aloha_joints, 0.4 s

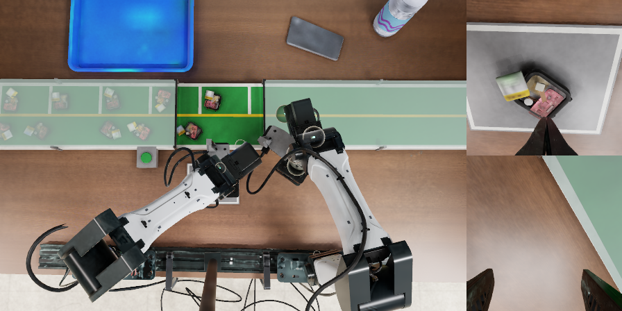R joints 14 91 59 -58 0 -43, 257 -183 91, -1 -1 -100, 84 -55 0, 60. L joints -51 106 66 -51 0 -53, 199 4 51, -2 1 -100, 3 -100 -1, 0. Camera 157 -17 998, 12 -2 -99, 2 -100 2
[-0.890, 1.846, 1.153, -0.895, -0.007, -0.925, 0.00, 0.250, 1.595, 1.031, -1.018, 0.001, -0.755, 0.64]

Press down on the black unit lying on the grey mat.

[-0.889, 1.887, 1.083, -0.792, -0.003, -0.921, 0.00, 0.250, 1.595, 1.031, -1.018, 0.001, -0.755, 0.65]
